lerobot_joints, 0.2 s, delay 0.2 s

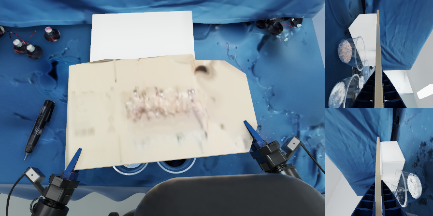R joints 26 -23 -2 -89 27 -47 42, 310 -244 148, 91 42 -1, -1 0 -100, 8. L joints 35 19 3 -88 -26 -57 -38, 247 263 147, 93 -38 0, 0 0 100, 9. Camera 144 21 899, 30 -1 -96, -4 -100 0
{"right_j1.pos": 25.9, "right_j2.pos": -22.7, "right_j3.pos": -1.5, "right_j4.pos": -89.2, "right_j5.pos": 27.1, "right_j6.pos": -47.3, "right_j7.pos": 41.6, "right_grip.pos": 8, "left_j1.pos": 35.1, "left_j2.pos": 19.4, "left_j3.pos": 2.8, "left_j4.pos": -88.5, "left_j5.pos": -25.6, "left_j6.pos": -56.8, "left_j7.pos": -37.7, "left_grip.pos": 9}

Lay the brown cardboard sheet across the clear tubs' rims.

{"right_j1.pos": 29.5, "right_j2.pos": -22.7, "right_j3.pos": -2.5, "right_j4.pos": -89.2, "right_j5.pos": 26.4, "right_j6.pos": -50.9, "right_j7.pos": 40.4, "right_grip.pos": 0, "left_j1.pos": 38.7, "left_j2.pos": 19.5, "left_j3.pos": 1.1, "left_j4.pos": -88.6, "left_j5.pos": -23.2, "left_j6.pos": -59.3, "left_j7.pos": -34.2, "left_grip.pos": 0}
